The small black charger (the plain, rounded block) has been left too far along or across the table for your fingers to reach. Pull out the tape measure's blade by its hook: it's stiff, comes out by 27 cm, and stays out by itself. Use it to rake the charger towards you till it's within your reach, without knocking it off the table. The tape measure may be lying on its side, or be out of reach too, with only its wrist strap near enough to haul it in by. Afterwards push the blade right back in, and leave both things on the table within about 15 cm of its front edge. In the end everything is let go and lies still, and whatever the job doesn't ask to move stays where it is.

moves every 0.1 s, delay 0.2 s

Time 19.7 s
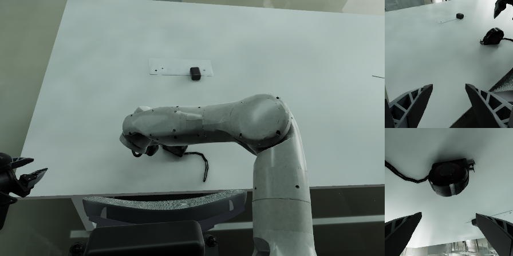C554 R508693383538580547422500563079e545603324 L412689342544561566583501444049e408672227

R504500504493511508500 L512501505500504501500
R503498505495509506500 L509500505500503501500e493496504
R505501502494509506500 L509500505500503501500e492496504
R503503501492511508500 L512502505499504500500
R505501503495509506500 L510501504499504500500
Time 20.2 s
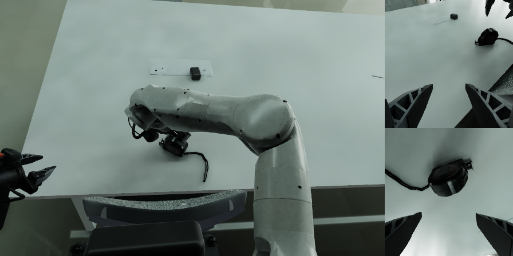C554 R509693384534588532433499574079e547604324 L416690344547561564580501440049e406671230

R505503502495509506500 L509500504499503500500
R504503500493511509500e503501500 L512501505499504500500
R505502502495509507500e502498500 L510501504500503500500
R506500504496508507500 L510500505500504501500
R503501502495510510500 L512501506500504501500
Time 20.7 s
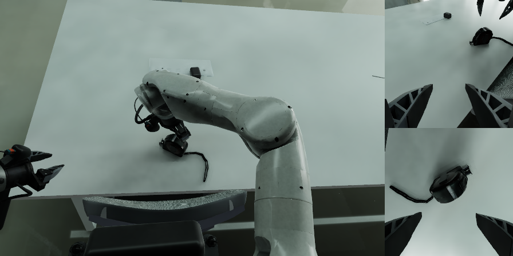C554 R511694385527595518447499584079e548606325 L422690346550562560576500436049e404671233

R505502501496509507500 L509500504500503500500
R506504500496509507500 L509501504499503500500
R504504499495511510500 L511501505499504501500
R506503501496509508500 L509500504500504501500
R506504500496509508500 L509501504500504500500
